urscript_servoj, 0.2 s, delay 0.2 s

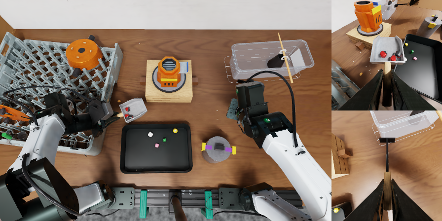R joints 16 73 48 -36 18 26, 311 -226 135, 54 -18 -82, -28 -96 2, 14. L joints 23 87 48 -50 58 89, 274 217 121, 35 -76 -55, -91 -42 0, 14. Camera 64 35 789, 33 1 -94, 1 -100 0
servoj([0.2777, 1.2663, 0.8452, -0.6229, 0.3117, 0.4509]) # right
rq_move(216) # right
servoj([0.4020, 1.5141, 0.8324, -0.8652, 1.0036, 1.5489]) # left
rq_move(215) # left

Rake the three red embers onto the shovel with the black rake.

servoj([0.0594, 1.1987, 0.6840, -0.4633, 0.1785, 0.2578]) # right
rq_move(255) # right
rq_move(255) # left
